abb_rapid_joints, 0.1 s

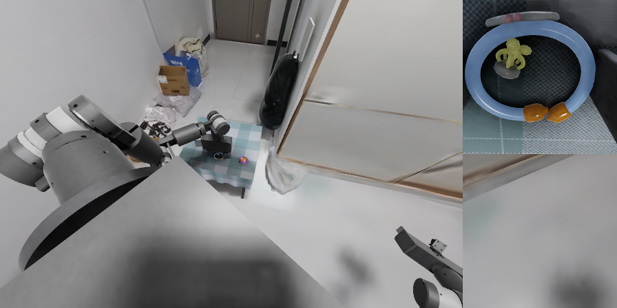R joints 111 -89 73 78 -11 -51 -157, 626 -405 140, 76 -2 -65, -3 -100 1, 86. L joints -101 -78 109 -82 -16 88 -49, 461 453 13, 0 -1 -100, 54 -84 1, 60. Torso joints 377. Base. Head 42 56. Camera 129 52 792, 42 38 -83, 67 -74 0
T_ROB_R: MoveAbsJ [111.3,-89.0,73.0,77.6,-10.7,-51.4,-157.0], vmax, fine, tool0;
T_ROB_R: g_MoveTo 86.0;
T_ROB_L: MoveAbsJ [-100.8,-77.6,109.0,-81.9,-15.6,88.2,-49.1], vmax, fine, tool0;
T_ROB_L: g_MoveTo 59.6;
Set_torso [377.0];
Set_base [0.0,0.0,0.0];
Set_head [42.1,55.9];

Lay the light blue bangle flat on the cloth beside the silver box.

T_ROB_L: g_MoveTo 54.6;
Set_head [41.9,55.9];
